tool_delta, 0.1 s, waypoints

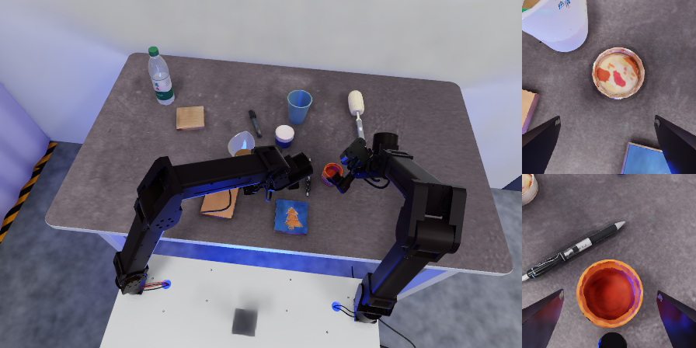R 259 819 520, -47 78 42, 66 0 75, 80. L 42 796 463, -6 88 47, 99 -1 15, 79. Camera 879, 2 85 53, 100 -3 0

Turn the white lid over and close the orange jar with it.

R503498488502500500501 L502500510504498499501
